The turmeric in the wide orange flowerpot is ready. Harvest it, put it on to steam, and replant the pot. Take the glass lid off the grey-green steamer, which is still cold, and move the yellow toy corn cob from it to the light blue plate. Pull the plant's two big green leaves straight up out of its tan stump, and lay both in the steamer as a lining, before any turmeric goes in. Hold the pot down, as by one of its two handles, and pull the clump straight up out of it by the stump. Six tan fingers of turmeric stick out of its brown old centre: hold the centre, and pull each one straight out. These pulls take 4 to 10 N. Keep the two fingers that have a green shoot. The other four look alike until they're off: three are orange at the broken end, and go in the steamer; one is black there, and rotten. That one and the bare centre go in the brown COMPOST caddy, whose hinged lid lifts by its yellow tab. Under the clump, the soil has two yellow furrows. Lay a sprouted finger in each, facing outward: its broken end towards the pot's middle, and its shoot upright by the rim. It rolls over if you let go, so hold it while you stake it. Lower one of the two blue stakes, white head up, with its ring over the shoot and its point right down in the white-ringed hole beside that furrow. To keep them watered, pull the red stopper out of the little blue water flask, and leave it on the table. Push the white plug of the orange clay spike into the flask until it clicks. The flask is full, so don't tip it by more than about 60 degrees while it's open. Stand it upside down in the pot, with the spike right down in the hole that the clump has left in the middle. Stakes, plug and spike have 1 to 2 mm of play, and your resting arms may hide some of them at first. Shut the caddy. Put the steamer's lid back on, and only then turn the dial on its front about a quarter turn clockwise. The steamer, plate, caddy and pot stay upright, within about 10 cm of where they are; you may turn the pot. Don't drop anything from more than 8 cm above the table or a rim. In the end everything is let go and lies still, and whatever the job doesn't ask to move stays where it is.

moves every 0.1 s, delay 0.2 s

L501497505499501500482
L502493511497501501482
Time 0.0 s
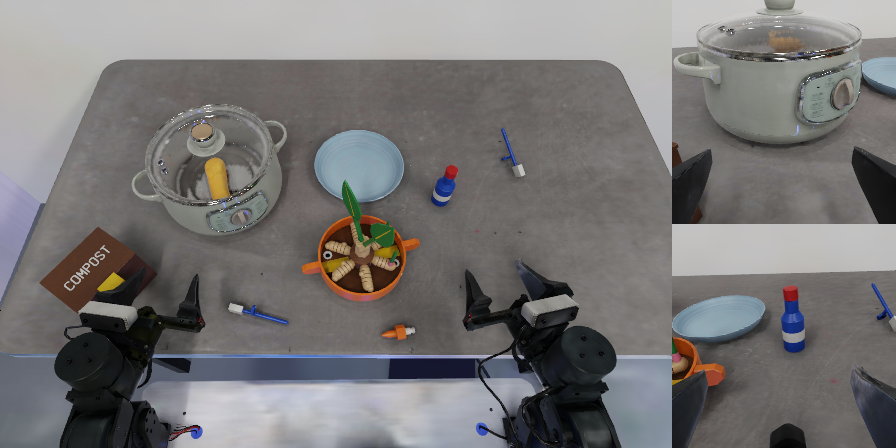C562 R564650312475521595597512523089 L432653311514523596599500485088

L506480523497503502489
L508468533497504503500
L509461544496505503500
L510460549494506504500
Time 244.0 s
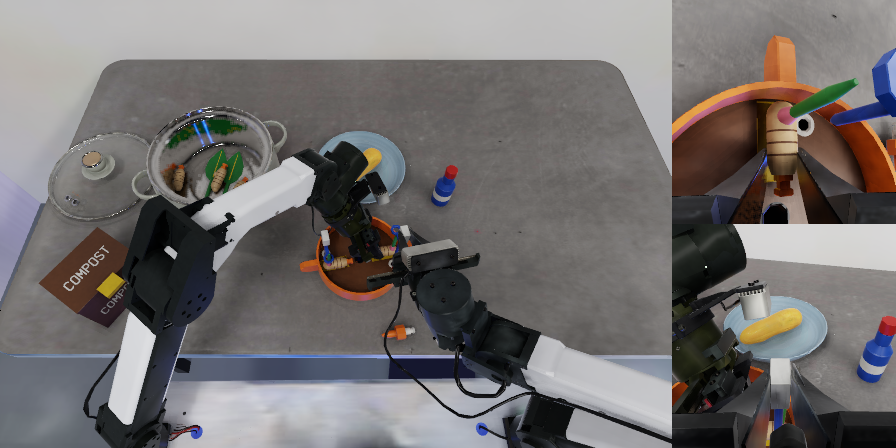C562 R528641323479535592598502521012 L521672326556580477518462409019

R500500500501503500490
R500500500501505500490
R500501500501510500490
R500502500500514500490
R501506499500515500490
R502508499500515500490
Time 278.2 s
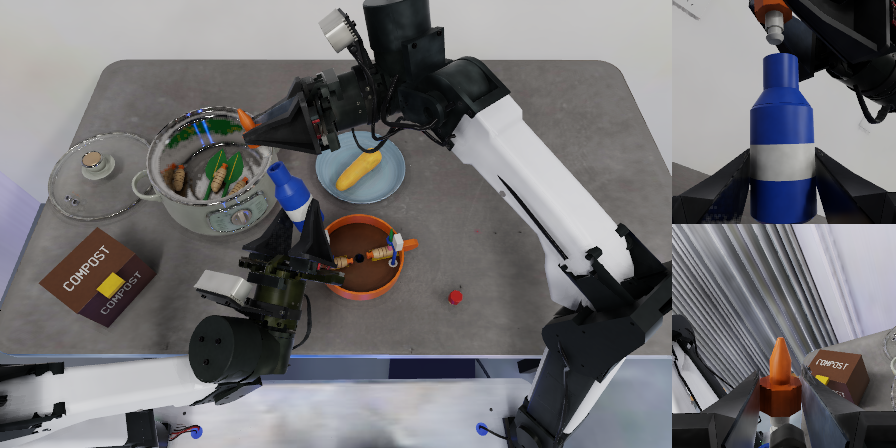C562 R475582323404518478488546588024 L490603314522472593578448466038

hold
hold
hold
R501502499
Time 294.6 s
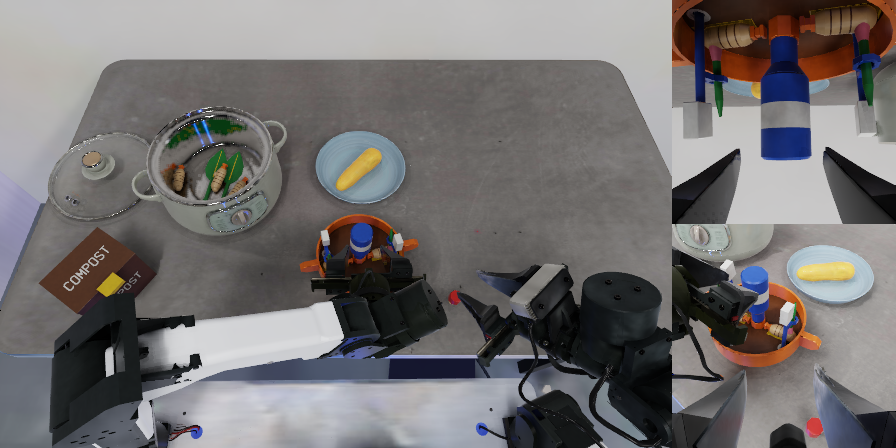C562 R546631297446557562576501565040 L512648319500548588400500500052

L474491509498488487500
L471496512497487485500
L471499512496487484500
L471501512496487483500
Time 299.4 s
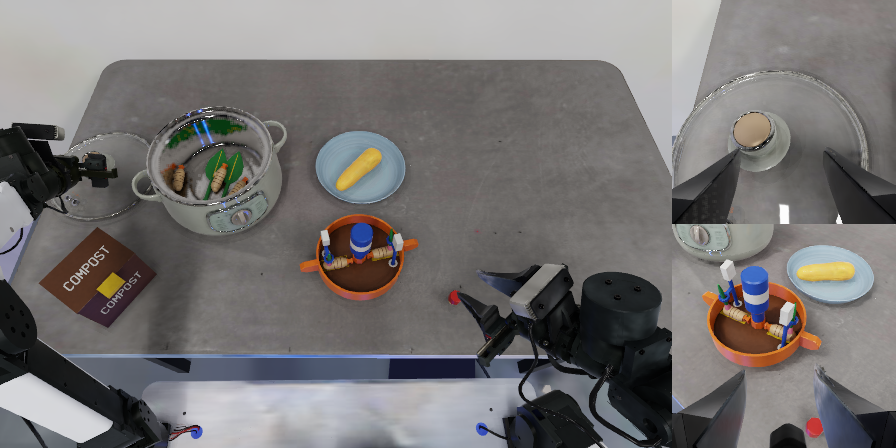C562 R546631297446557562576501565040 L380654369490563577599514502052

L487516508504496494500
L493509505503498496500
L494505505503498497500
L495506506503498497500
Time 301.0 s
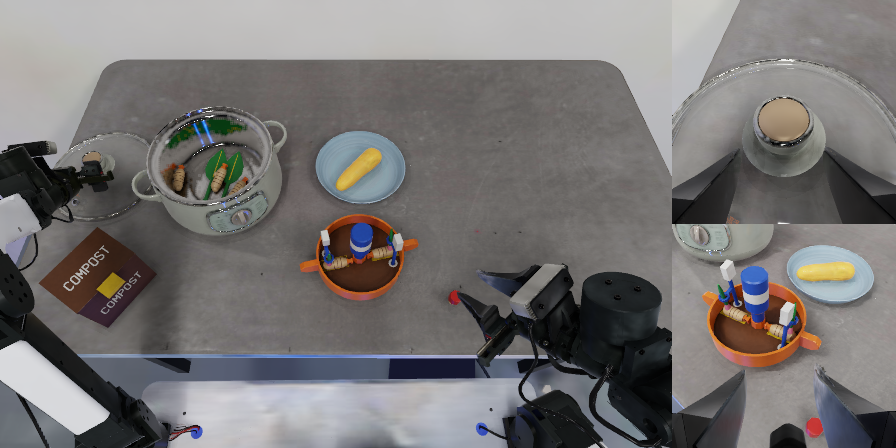C562 R546631297446557562576501565040 L372665373488559580599501514053

hold
hold
hold
hold
L500500500500500500517
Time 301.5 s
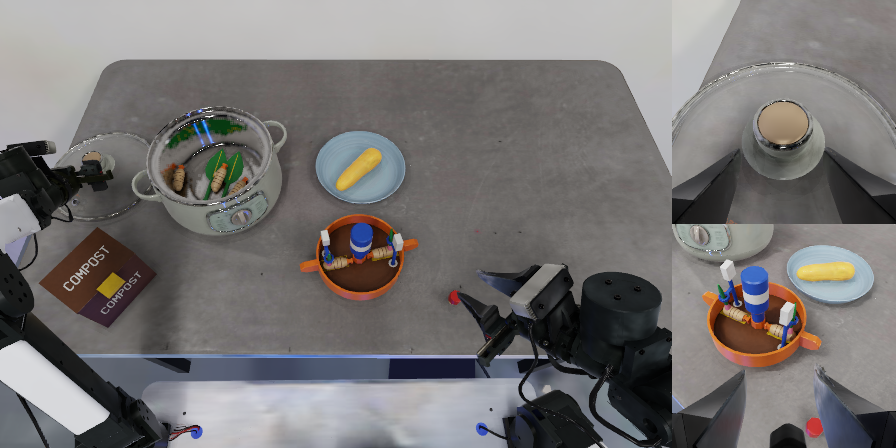C562 R546631297446557562576501565040 L372665373489558580599500514053

L500500500500500500517
L500500500500500500510
hold
hold
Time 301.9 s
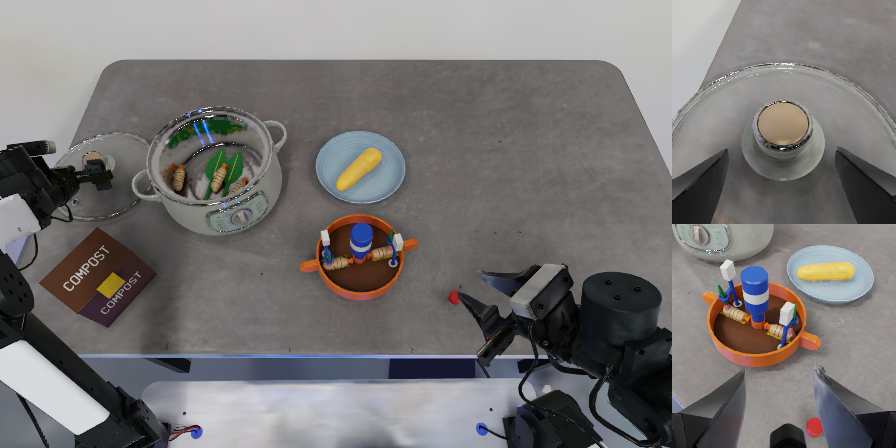C562 R546631297446557562576501565040 L372665374489558580599500514068

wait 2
L500502503
L500504506
L499508511
L500509514
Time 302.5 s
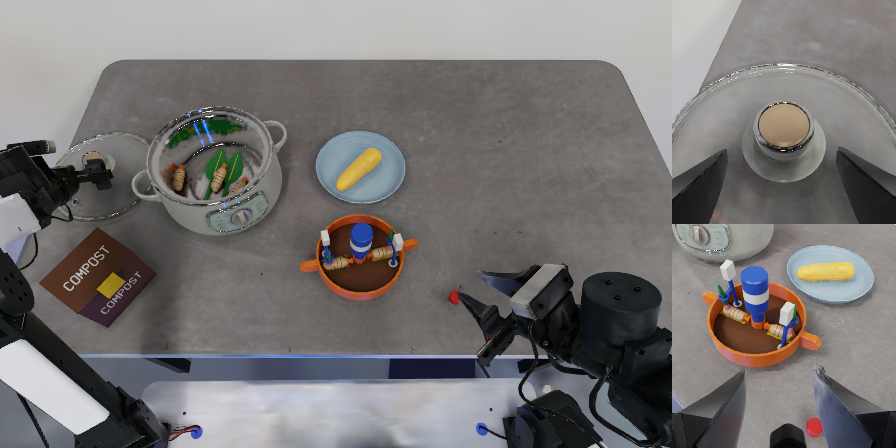C562 R546631297446557562576501565040 L371665374489558581599500514069

L500507511
L499506509
L498505508
L499506507
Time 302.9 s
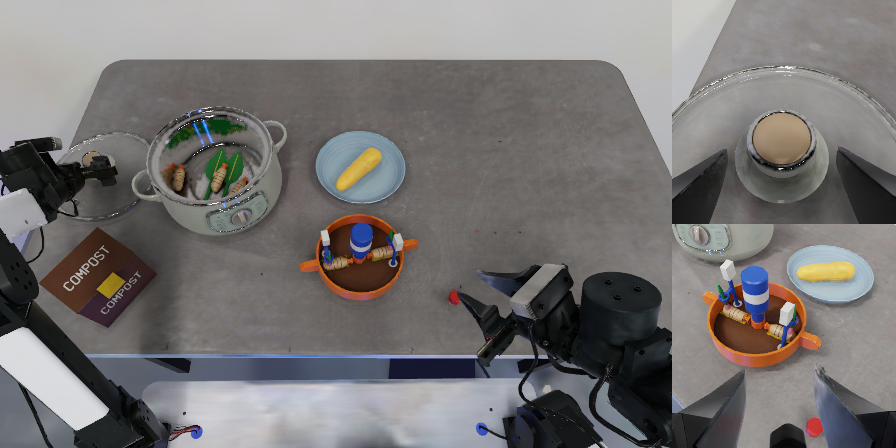C562 R546631297446557562576501565040 L371668379490558581599499513069

L500506507
L500505507
L500505507
L500505506
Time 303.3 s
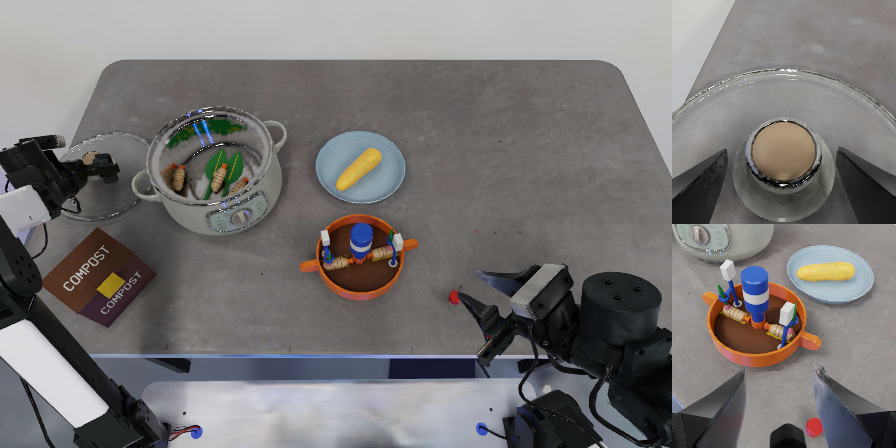C562 R546631297446557562576501565040 L371670381489558581599500513069

L500503504
L499502502
hold
L500502499
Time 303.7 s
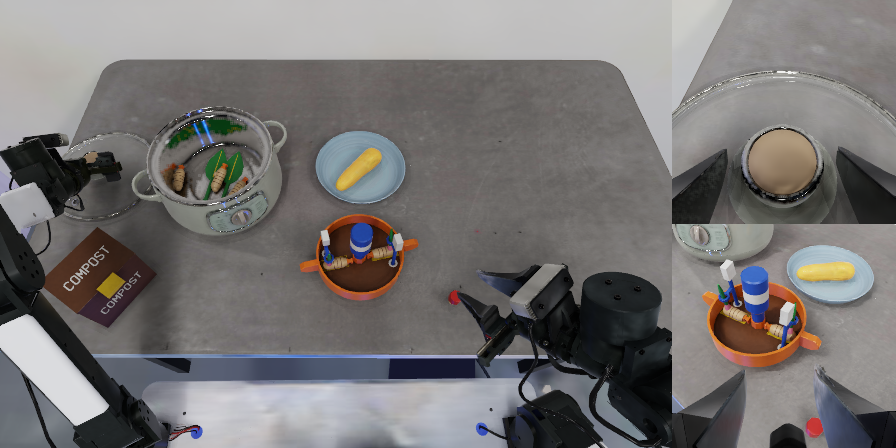C562 R546631297446557562576501565040 L371671383489558581599500513069

hold
hold
hold
hold
hold
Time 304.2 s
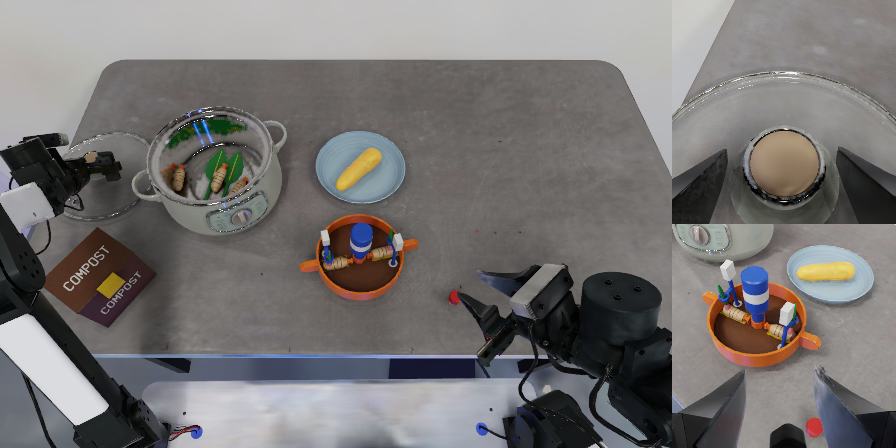C562 R546631297446557562576501565040 L370671383489558581599500514069

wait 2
R500500500500500500514 L500500500500500500460
R500500500500500500514 L500499500500500500460
R500500500500500500507 L500500500500500500460
L500500500500500500460
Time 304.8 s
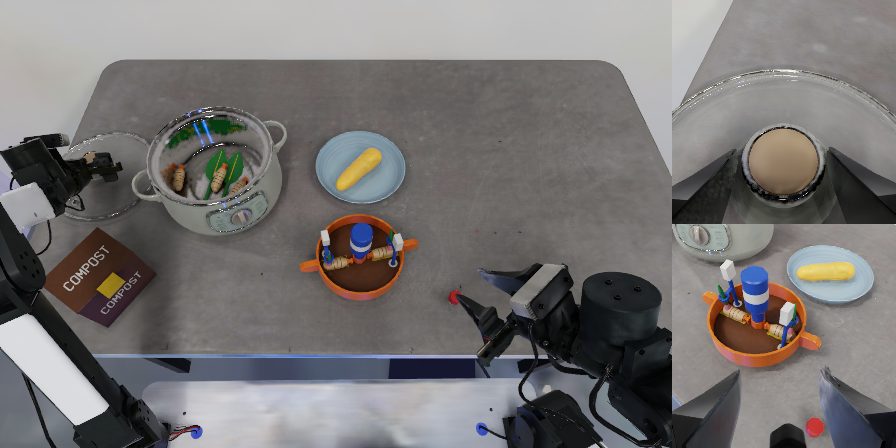C562 R546631297446557562576501565050 L371672383489558580599500514051

L500500500500500500460
L500500500500500500460
R497501502502499498500 L500495500
R493502503503498497500 L500491500
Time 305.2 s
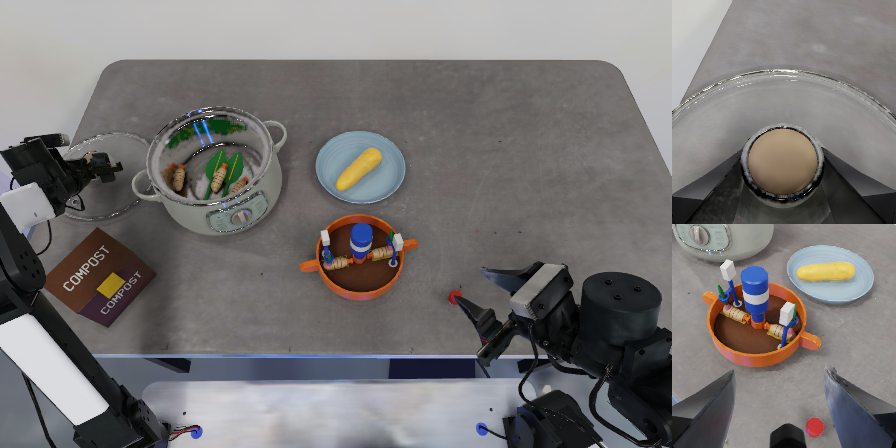C562 R546631297446557562576501565054 L371672383489558580599500514045

R486504507506498495500 L500480500
R481506511509498493500 L501468500
R479505513511498491500 L501456501503502501490
R478504514512498491500 L501445504506504502490
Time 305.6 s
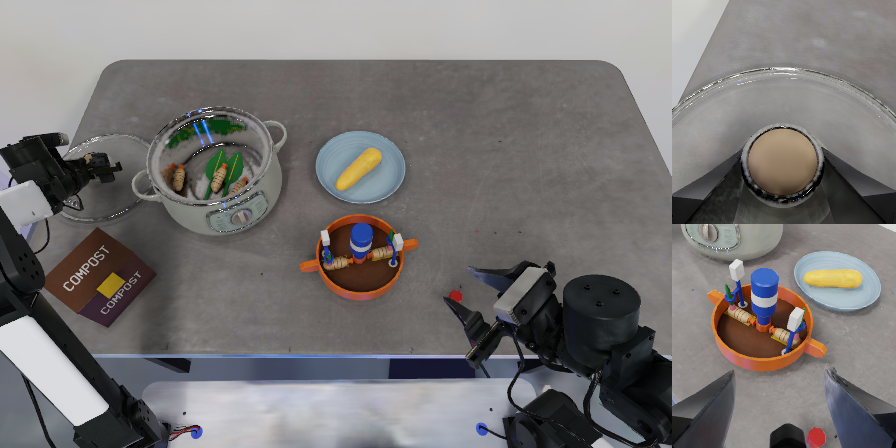C562 R541632298446556563572493569054 L371671382489562578599499514045

R481503513510498493500 L500442507508504503490
R482503512510497493500 L502442506508505503490
R481503511510497492500 L504443503506506502490
R479504511511496492500 L505442501506507501490
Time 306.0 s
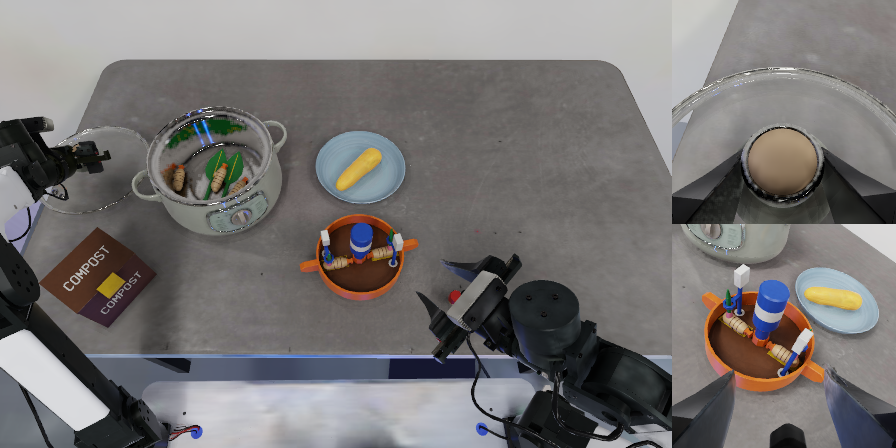C562 R533635301448554567567477570054 L372660380490563577599499513045

R488501508508498495500 L503454503507505502490
R487500508508498495500 L504454503507505502490
R482502509509497493500 L506450502506506502490
R479505510510496492500 L507442501507507502490
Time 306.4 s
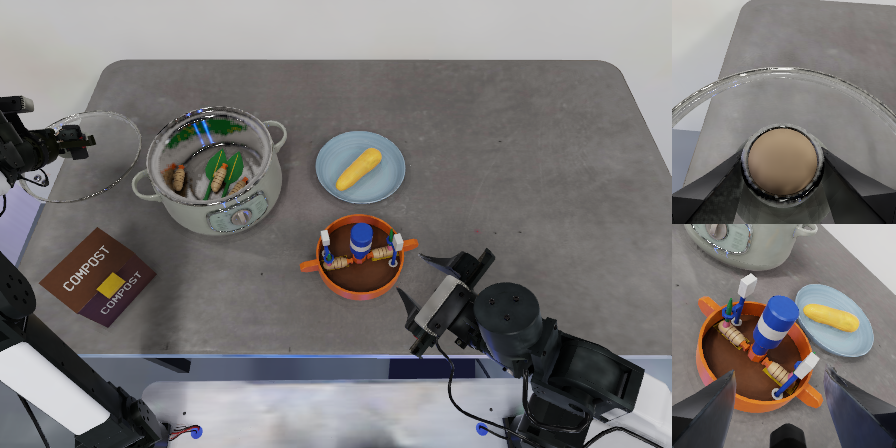C562 R527637304450551570561464570054 L373648379493564577600499509045

R475505513512495490500 L512438501508508502490
R470505515514494489500 L518442500507509502490
R467506515515494488500 L528457499506509501490
R467504515516494489500 L535468500507510501490
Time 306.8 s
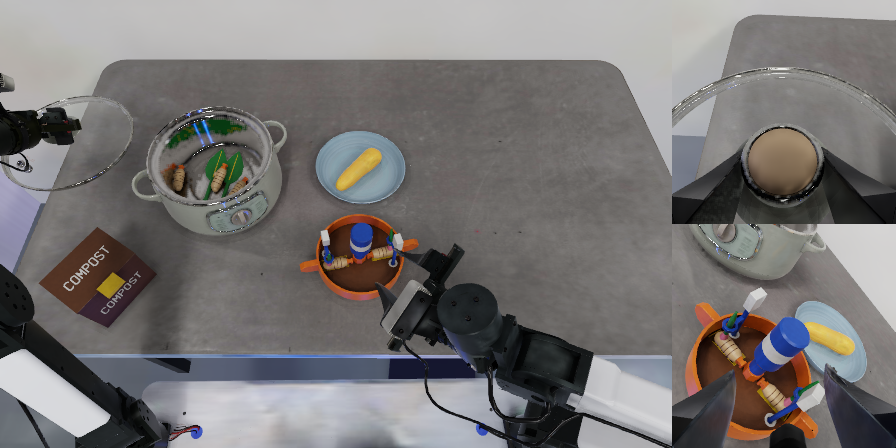C562 R518640308451548573552449569054 L375634377497564577600499505045

R467504515516495490500 L539477501507510501490
R467502516515496491500 L539481501507510501490
R467502516515497491500 L539481502507509501490
R467503515515497491500 L538479503508509502490
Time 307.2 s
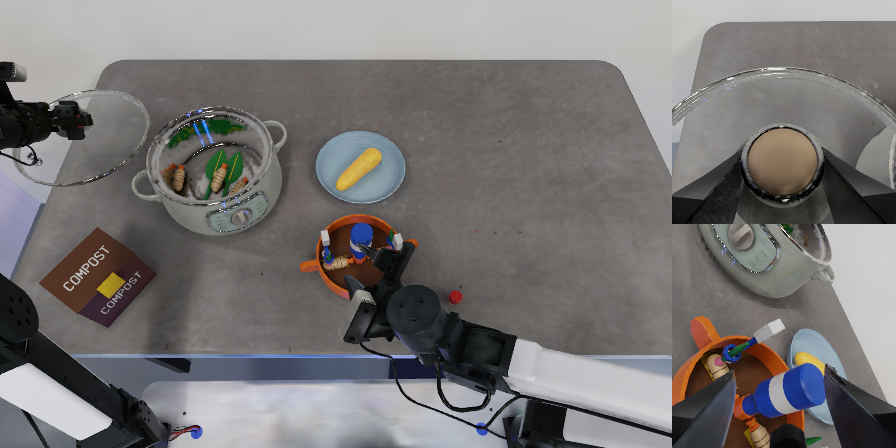C562 R505644312452542577536430561054 L387630375504565576600498496045

R467502515514497491500 L537479503509508502490
R467503515514497491500 L536479503509507502490
R467504514514497491500 L536480503508507501490
R467506514514498491500 L536479503508507501490
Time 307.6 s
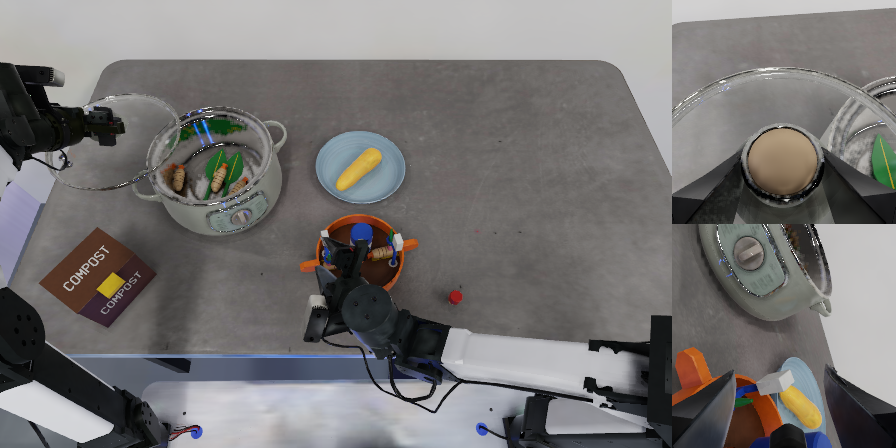C562 R494647317453536581525418551054 L400631374511565575599498487045

R467505514514498491500 L536480503508507501490
R467506514513498490500 L536480503508507500490
R469508514513498491500 L537480503509508500490
R470511514512498491500 L537480503509508500490
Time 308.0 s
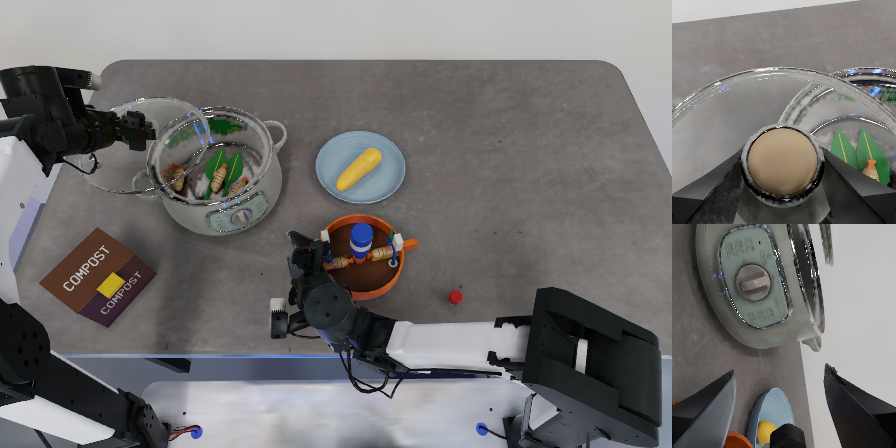C562 R479650323453526584512407535054 L415632372517566574598499478045

R472516514511498491500 L537480504509507500490
R475516513509499493500 L535479504508506499490
R485513509506500495500 L523479505508504499490
R489511508504500497500 L518481505508504499490
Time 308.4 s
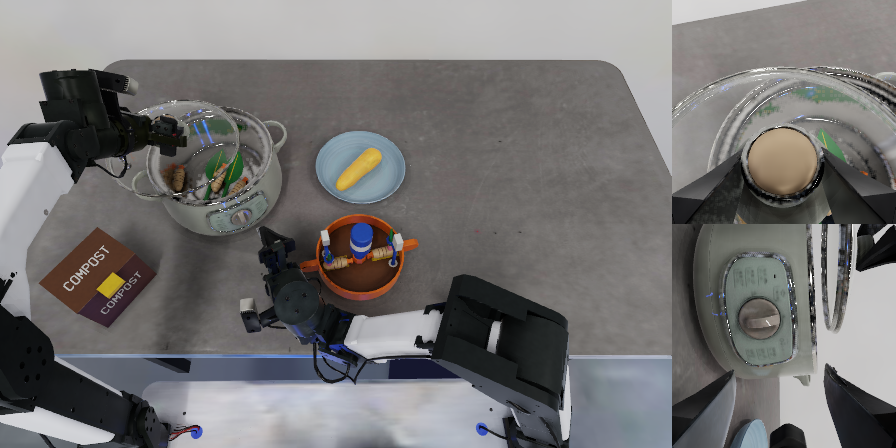C562 R468654327453519586502403522054 L428633371523565572596499471045

R490511509503500497500 L516483505508503500490
R492513508503500497500 L518483505509504499490
R495510506502501498500 L515481506509503498490
R497507504 L510482507509502498490
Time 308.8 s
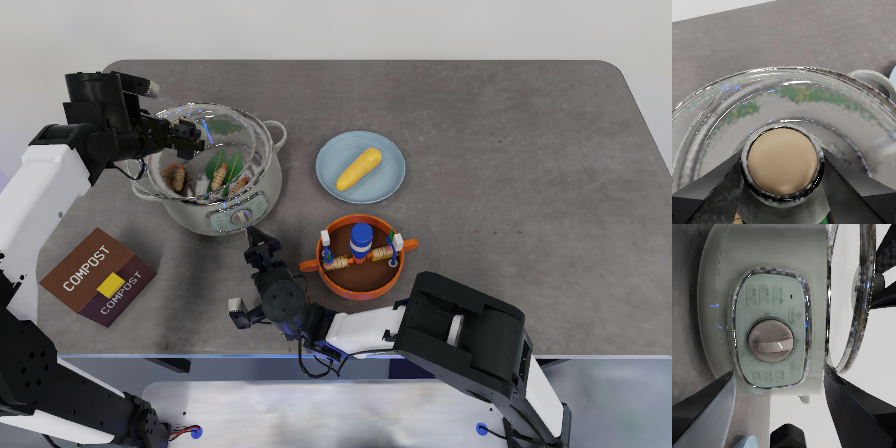C562 R462658330453515587496401515054 L436634370525566571594500466045

R498505503501500499500 L508483507509502499490
R499507503 L507485507508502499490
R499507503 L506485507508502499490
R499507503 L506485508509502499490
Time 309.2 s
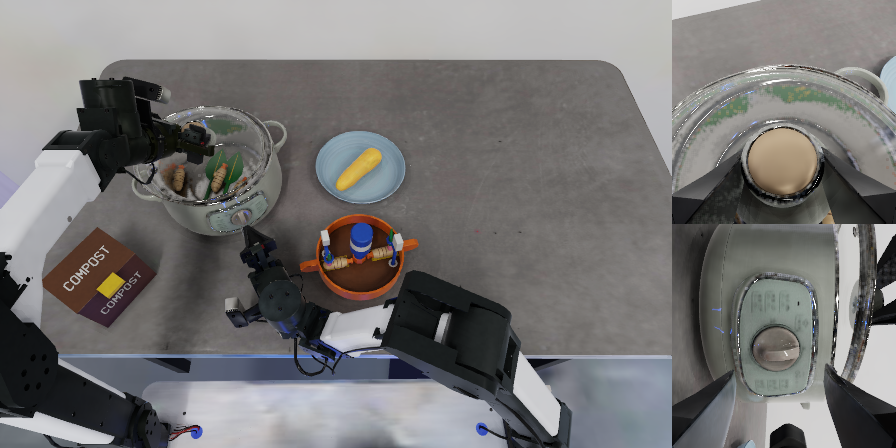C562 R461660331453514587495401514054 L439636370527566570594499465045

R498507503 L507486508509502499490
R499506502500500499500 L506484508508502499490
R500505502 L505482507507502498490
R500505502 L504482507507502498490
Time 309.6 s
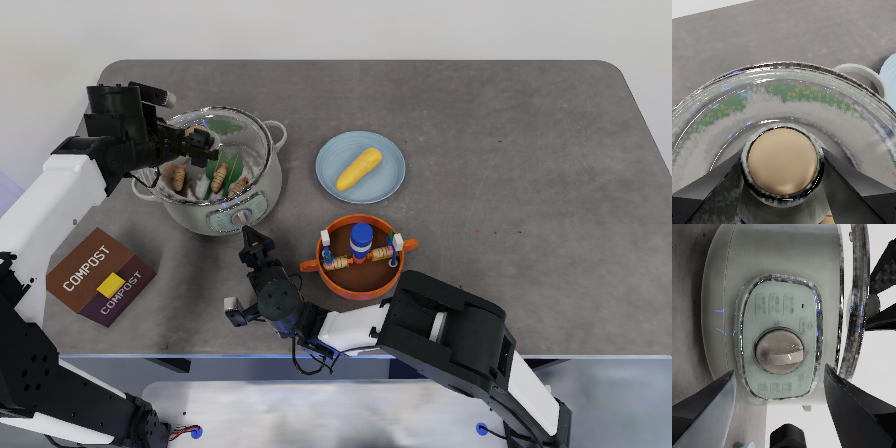C562 R460660332453514587495401513054 L440638370527565571593500464045

R500505502 L503482507507502498490
R500506501 L504482507507502498490
R500504501 L504482507507502498490
L503483506506501499490
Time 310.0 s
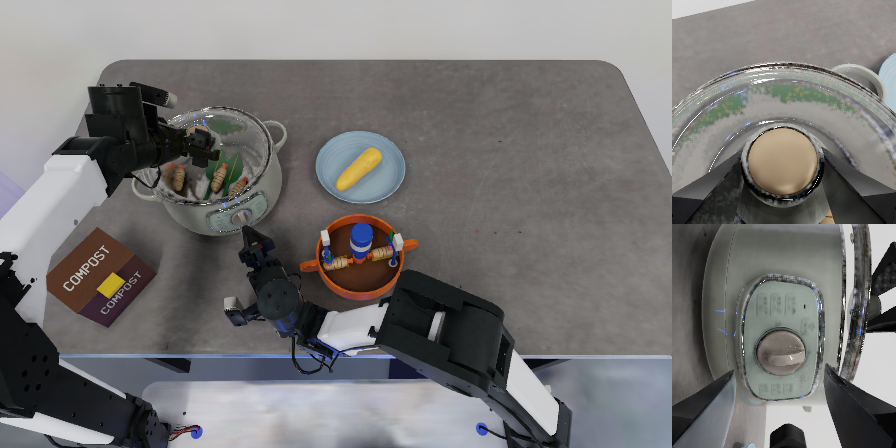C562 R460661332453514587495401513054 L440638370527565571593500464045

L502486504505501499490
L501491502503500500490
L501495501
hold
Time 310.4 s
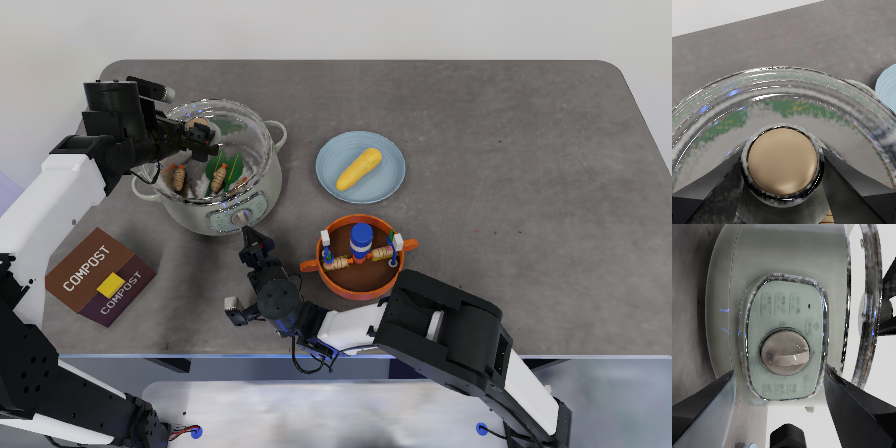C562 R460662332453514587494401513054 L441634372529561574593501463045

hold
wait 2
L499502500501500499490
L499504500503500499490
L499508501504500498490
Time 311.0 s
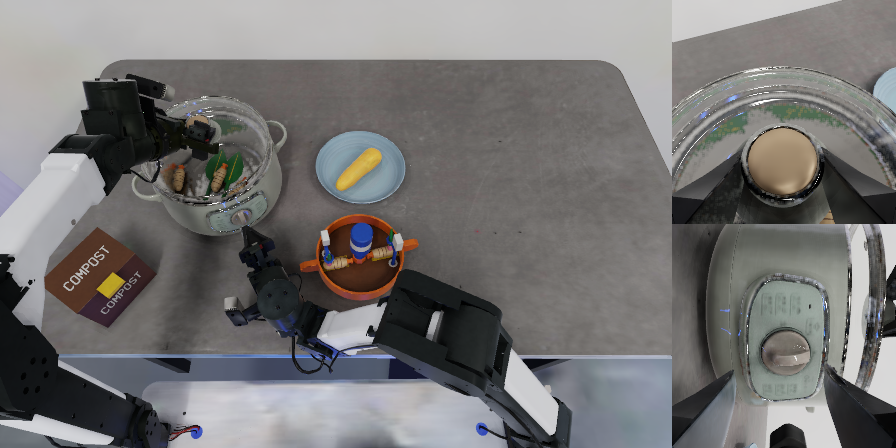C562 R460662332453514587494401513054 L442634372529560574593501463045

L500510502504500497490
L500507502504501497490
L500505501503501498490
L500505501503501498490
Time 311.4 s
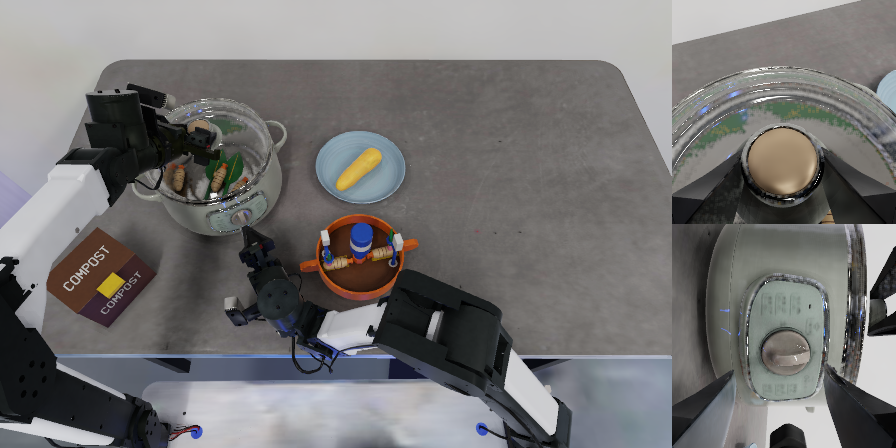C562 R460662332453514587494401513054 L441637372530557577593501463045

L501507501503500498490
L500506501
L500507500
L500509500
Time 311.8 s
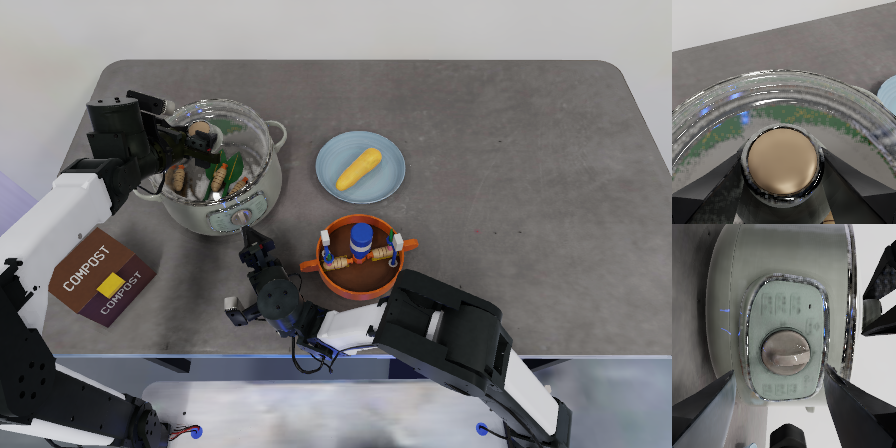C562 R460662332453514587494401513054 L441637372531553579593501463045

L500508500
L500508499
L500508499
L500508499
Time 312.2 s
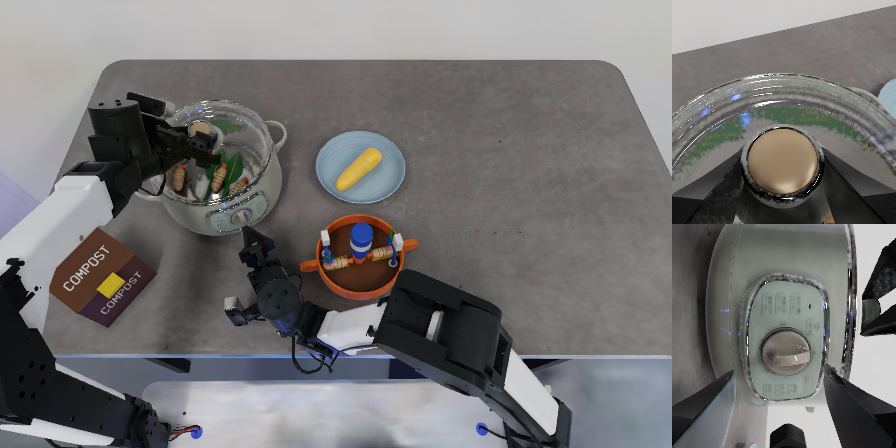C562 R460662332453514587494401513054 L441638372531552580593501463045

L500508499
L500508499
L500507499
L500506499
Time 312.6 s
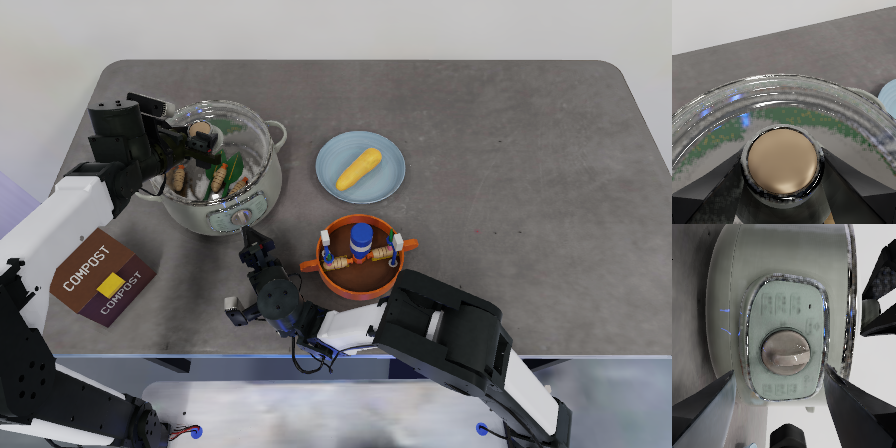C562 R460662332453514587494401513054 L441638373531552580593501463045

L500506498
L499505498
L499504498
L499503499
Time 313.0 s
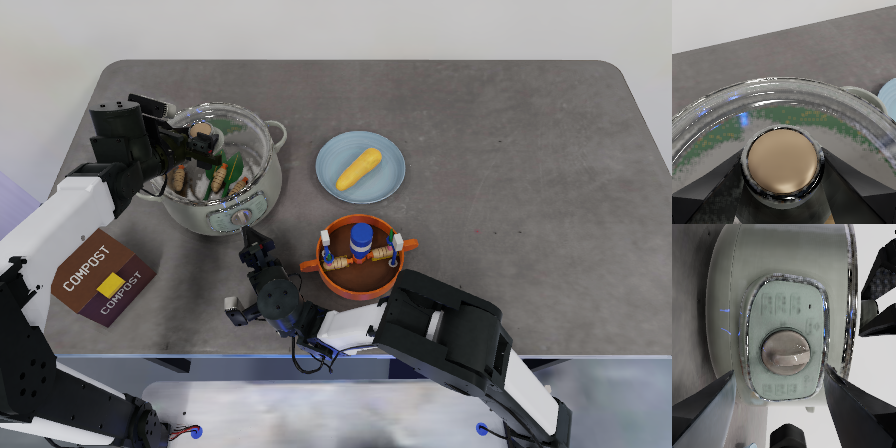C562 R460662332453514587494401513054 L441639373532552580593500463045

L499502499
L500502499
L500502499
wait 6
L500501499499500501520
L500501499499500501520
L500501500499500500517
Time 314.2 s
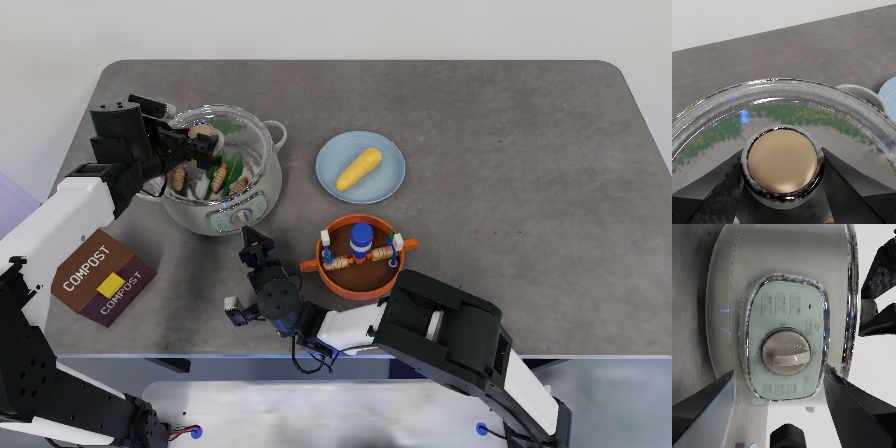C562 R460662332453514587494401513054 L441639372531552579593500463046

hold
hold
hold
hold
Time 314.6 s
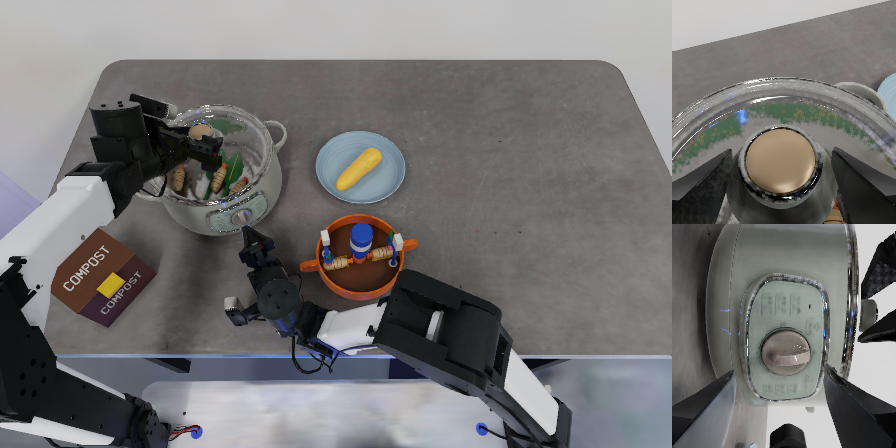C562 R460662332453514587494401513054 L442639372532553579593501462063

R499500502 L498498498
R498500505 L497496495
R496501510 L496489489
R494501512 L495486486
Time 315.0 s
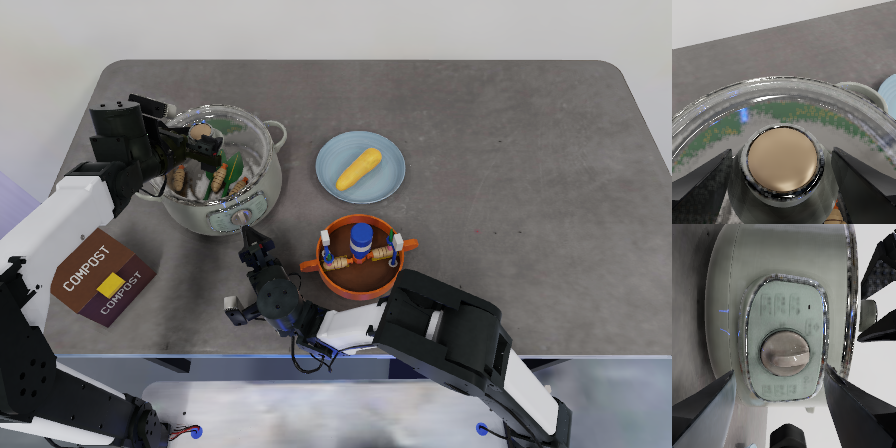C562 R460662333453514587494401513054 L441639372531553579593500463063

R495501510 L497490488
R496501508 L498493490
R496501507 L498494490
R497501507 L498493491
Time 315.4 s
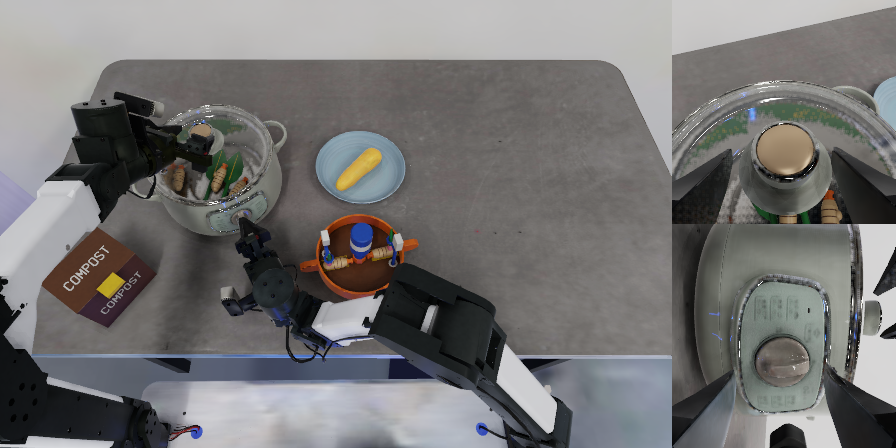C562 R458662337453514587495401513054 L439634368531553579593500464063

R497501505 L499494492
R497501505 L499496493
R498501503 L499497495
R499501503 L499497495
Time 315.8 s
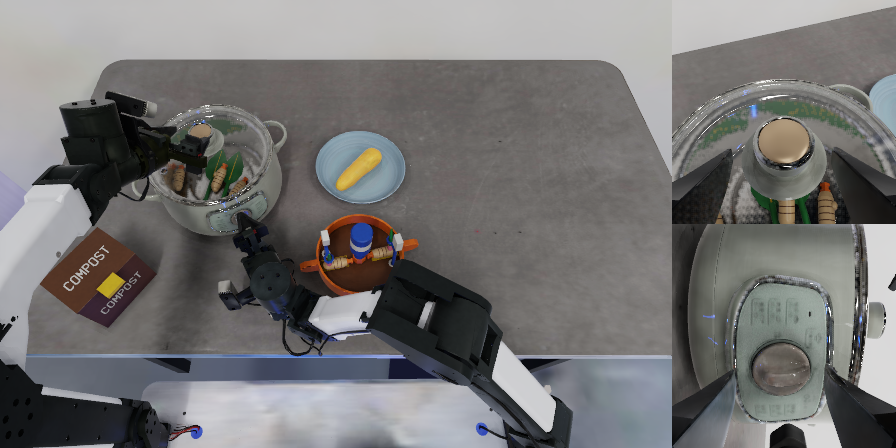C562 R456662339453514587495401513054 L438631366531553579593500464063

R498501504 L499496494
R498500504500500500500 L500495494
R499500503 L501498496
L501499498
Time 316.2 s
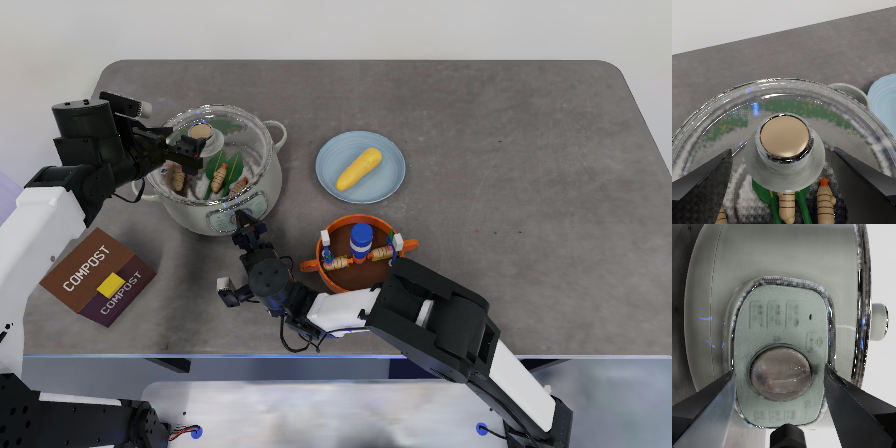C562 R456662341453514587495401513054 L437630364531553579593500464063

hold
hold
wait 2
R500501500500500500494
R500501500500500500494
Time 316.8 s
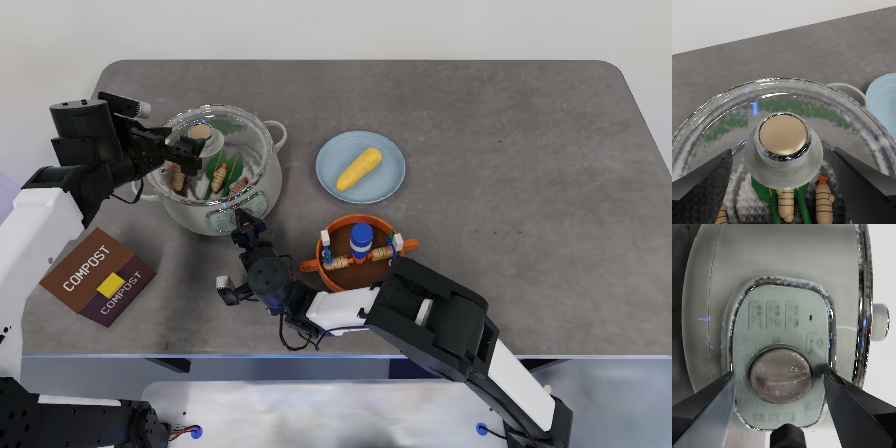C562 R456662341453514587495401513054 L438630364531553579593500463063

R500500500501500500489
R500499500501500500489
R500499500501500500489
R500500500500500500489
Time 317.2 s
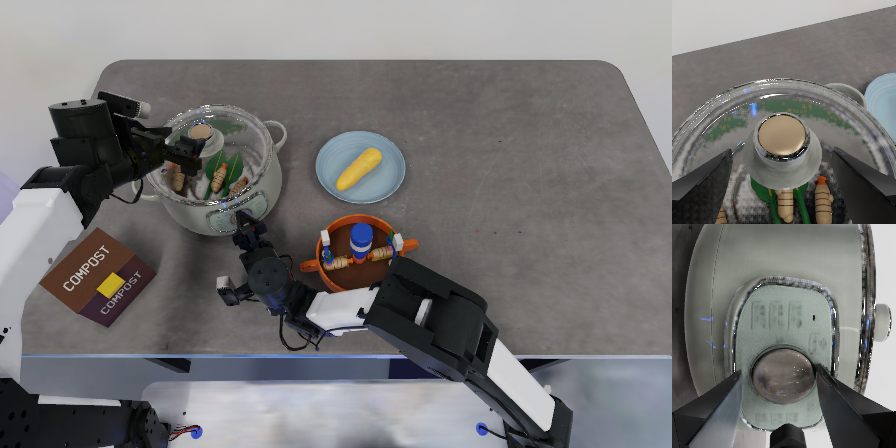C562 R455662341453514587495401513042 L438629363531553579593500463063

R500500499500500500489
R500500500500500499494
R500500500500500500494
R500501499499500502494
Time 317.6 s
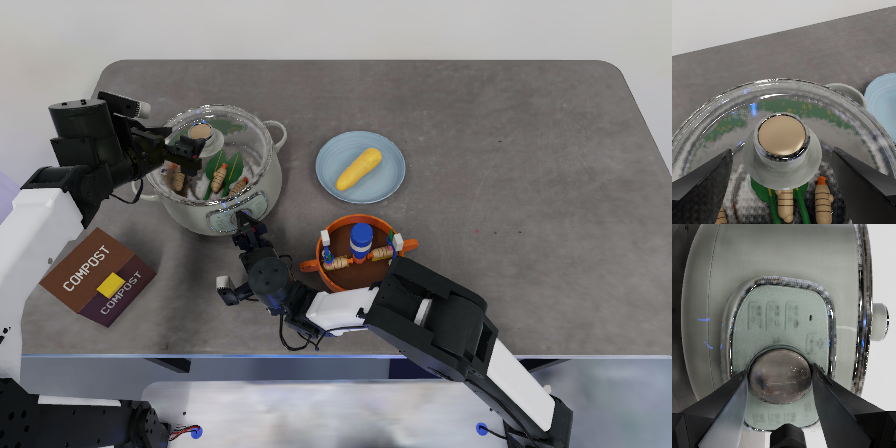C562 R455662341453514587496401513039 L438629363532553579593500463063

R500501500498500504504
R500500500495501509500
R500500499493502513500
R500500499491503517500
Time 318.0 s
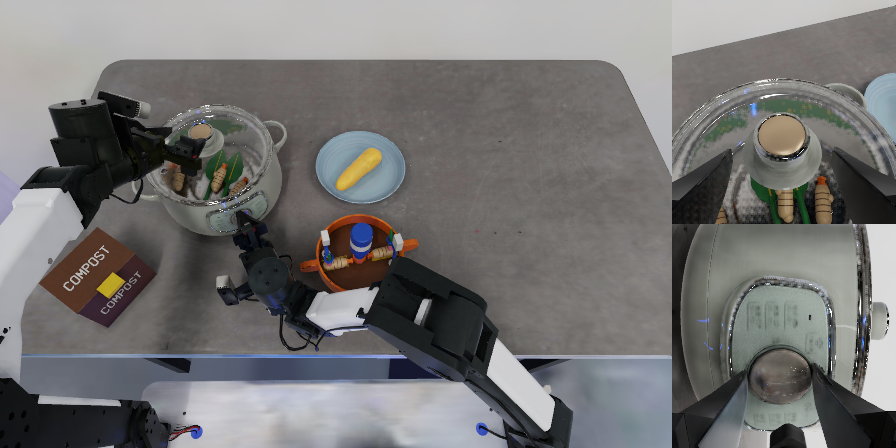C562 R455662341453513587498401514039 L438629363532553579593500463063

R501501500490503519500
R500501499489503521500
R500501499489503521500
R500501499489503521500
